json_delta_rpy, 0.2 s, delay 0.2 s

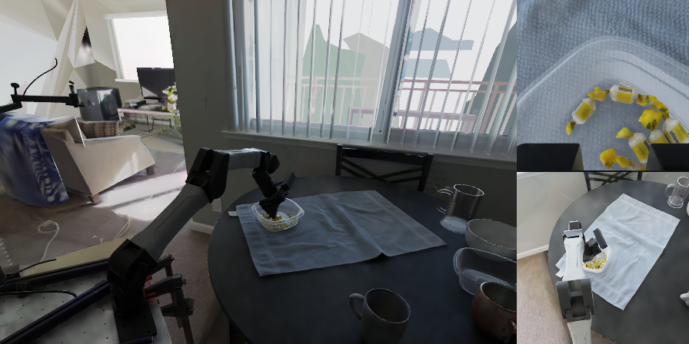R 530 180 22, 36 -36 -86, -79 -61 -8, 11. Camera 7 -527 587, 50 77 -40, 84 -54 0

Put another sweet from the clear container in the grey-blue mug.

{"arm": {"position": {"x": 3.7, "y": 1.9, "z": 26.9}, "rotation": {"roll": 1.1, "pitch": -2.6, "yaw": 0.0}, "grip": 0.10}}
